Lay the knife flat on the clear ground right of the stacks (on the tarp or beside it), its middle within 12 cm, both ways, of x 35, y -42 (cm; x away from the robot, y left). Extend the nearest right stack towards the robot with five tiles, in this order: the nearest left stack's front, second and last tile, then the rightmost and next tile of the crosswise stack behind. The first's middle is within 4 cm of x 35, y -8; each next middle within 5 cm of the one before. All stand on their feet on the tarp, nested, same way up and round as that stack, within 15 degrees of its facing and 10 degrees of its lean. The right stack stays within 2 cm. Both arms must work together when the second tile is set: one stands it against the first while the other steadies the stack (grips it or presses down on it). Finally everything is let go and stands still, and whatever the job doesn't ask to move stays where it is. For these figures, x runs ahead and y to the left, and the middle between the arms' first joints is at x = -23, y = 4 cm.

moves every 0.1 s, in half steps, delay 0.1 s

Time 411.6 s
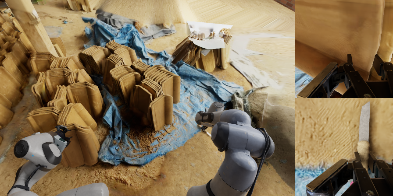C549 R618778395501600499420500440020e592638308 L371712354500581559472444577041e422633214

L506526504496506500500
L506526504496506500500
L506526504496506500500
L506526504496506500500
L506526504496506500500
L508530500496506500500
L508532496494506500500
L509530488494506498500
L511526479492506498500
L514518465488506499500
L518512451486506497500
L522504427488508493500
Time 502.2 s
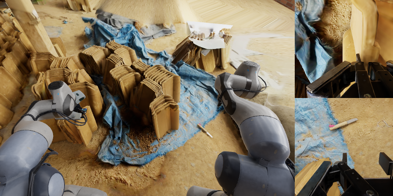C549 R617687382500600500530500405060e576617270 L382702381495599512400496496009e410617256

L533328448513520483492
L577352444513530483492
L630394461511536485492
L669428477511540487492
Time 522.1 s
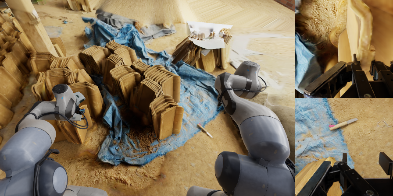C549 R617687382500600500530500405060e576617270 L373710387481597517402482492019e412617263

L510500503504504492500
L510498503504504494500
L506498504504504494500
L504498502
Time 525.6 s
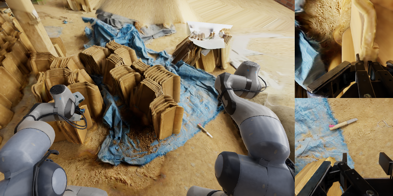C549 R617687382500600500530500405060e576617270 L375709387485597519401486493009e411617261

L509402490500502494492
L509372490503504490492
L505336472507508486492
L498306460513510483492
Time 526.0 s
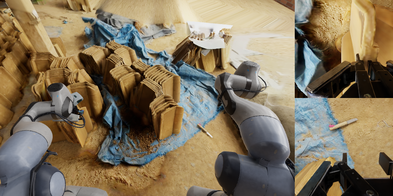C549 R617687382500600500530500405060e576617270 L376705379490599510401490494009e411617256

L534308450515520483492
L571326446515528483492
L622368458515536485492
L663404472513538487492
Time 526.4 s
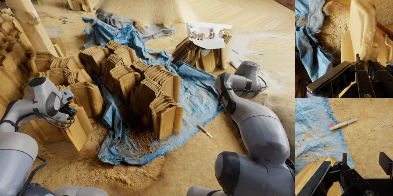C549 R617687382500600500530500405060e576617270 L380687366498599510400498504009e410620244

L685432485513540489492
L694446488513540489492
L692450488511540489492
L685446485511538489492
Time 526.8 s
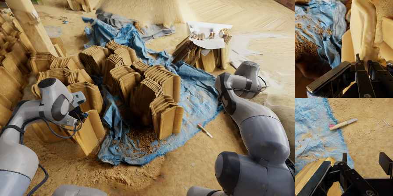C549 R617687382500600500530500405060e576617270 L407686360504600508403502524009e409623235

L681440481511538487492
L679436479513536487492
L681438477513536485492
L683440475511534485492
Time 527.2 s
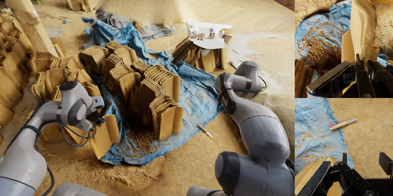C549 R617687382500600500530500405060e576617270 L432686354508600506409505542009e406624232

L685446475511532485492
L687452474511530485492
L689456476511526487492
L691458478511526485492
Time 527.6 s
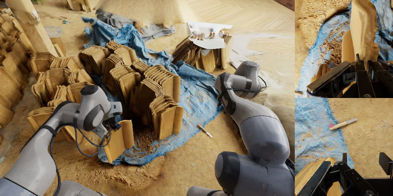C549 R617687382500600500530500405060e576617270 L453688346510599503417506556009e405624232

L695460482509524486492
L700462486507524484492
L704464496505526484492
L708464501505526484492
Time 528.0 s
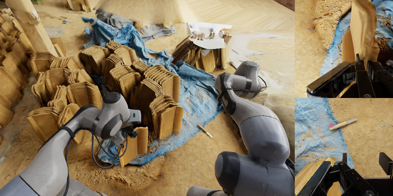C549 R617687382500600500530500405060e576617270 L476691338511599503426506567009e405623235

L714462527503520484492
L717460551503514484492
L716462581503510484492
L716464605501506486492
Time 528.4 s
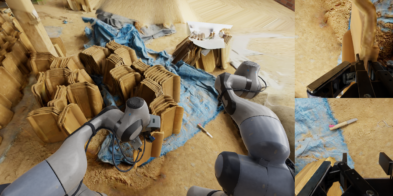C549 R617687382500600500530500405060e576617270 L500695337512599502435506576009e412619247

L712468617501504486492
L711472623501502486492
L701474626503502488492
L691474624505502490492
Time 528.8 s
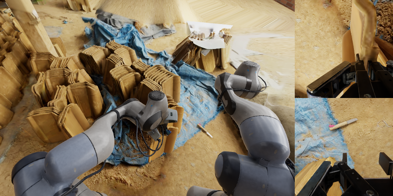C549 R617687382500600500530500405060e576617270 L525700350514599499438509578009e429618269

L655474628505500490492
L625476630507498490492
L584474624507498490492
L556472617508496492492
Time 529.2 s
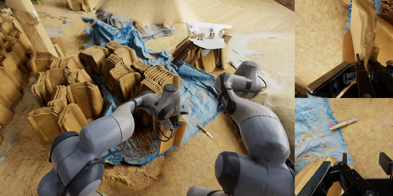C549 R617687382500600500530500405060e576617270 L540706365514599498439510579009e441622286

L537466602508498492492
L531462589508500492492
L531456566508502492492
L535454548508502494492
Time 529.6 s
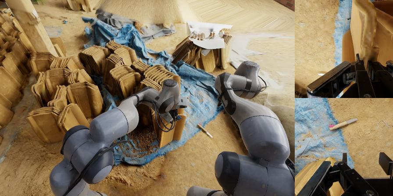C549 R617687382500600500530500405060e576617270 L540709376515599499438510577009e445626293

L540450532508502494492
L539450526508502494492
L537450522508502494492
L537450522508502494492
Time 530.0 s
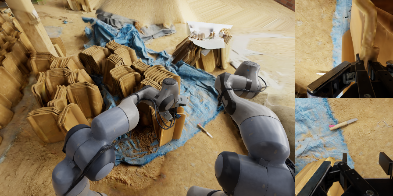C549 R617687382500600500530500405060e576617270 L540709379515599499438510578009e445627295

L537450522508502494492
L537450522508502494492
L537452520508502494492
L531458518506500494492
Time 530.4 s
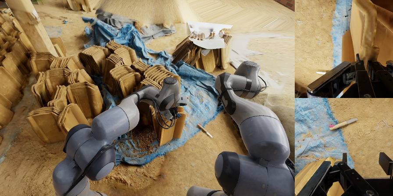C549 R617687382500600500530500405060e576617270 L541707379515599499438510578009e446627296

L523466515506500494492
L513478511
L504490506
hold
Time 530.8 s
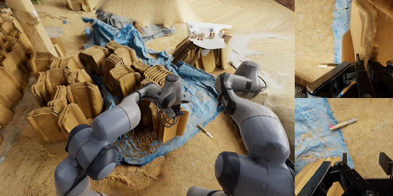C549 R617687382500600500530500405060e576617270 L545702381518598502439509579009e447628296

L498506498
L498506498
L500504496
hold
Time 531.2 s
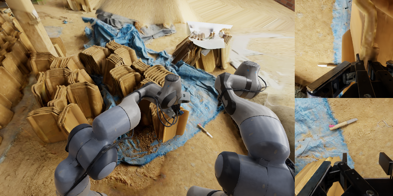C549 R617687382500600500530500405060e576617270 L545703382518598502439509579009e447628296

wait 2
L496502500
L494504504498498500492
L489510513
L485516521496496502492
L483520525494496502492
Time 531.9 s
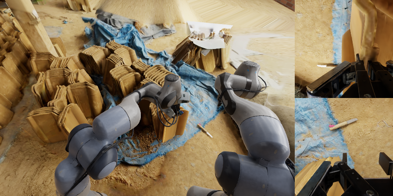C549 R617687382500600500530500405060e576617270 L544704383517598502438509578009e447628297

L483522527494498502492
L489520523494498500492
L495516518
L499514512
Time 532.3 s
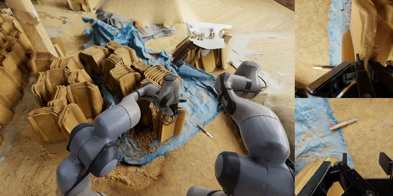C549 R617687382500600500530500405060e576617270 L541707385516599501437510577009e447629298

L500514508
L500514506
L500516506
L500516506
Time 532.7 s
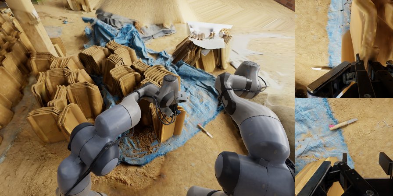C549 R617687382500600500530500405060e576617270 L541709386516599500437510577009e448630299

L500518506
L500518504
L498520504
L498522504
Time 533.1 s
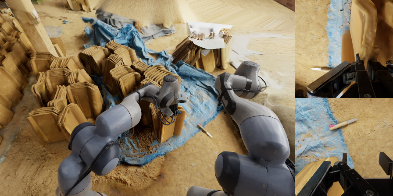C549 R617687382500600500530500405060e576617270 L542709386516599500436510577009e448630300

L498526502
L498526502
L498526502
L498526502
L498526502
L498526502
L496526500
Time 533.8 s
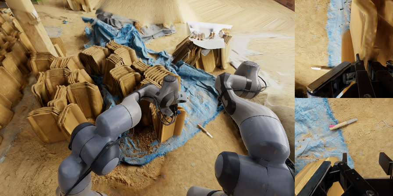C549 R617687382500600500530500405060e576617270 L542709386516599501437510577009e448630300

L494526498
L494524494
L493524490
L493524490
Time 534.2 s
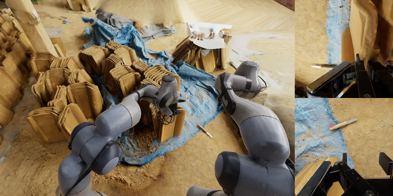C549 R617687382500600500530500405060e576617270 L542710388518598501437511577009e448630300

L493524488
L493524488
L495516490496502504514
L496510492496502504509
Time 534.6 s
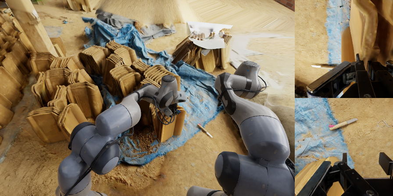C549 R617687382500600500530500405060e576617270 L542710388519598501437511577009e448630300

L496504494496502504509
L500492498
L502478502
L502472504
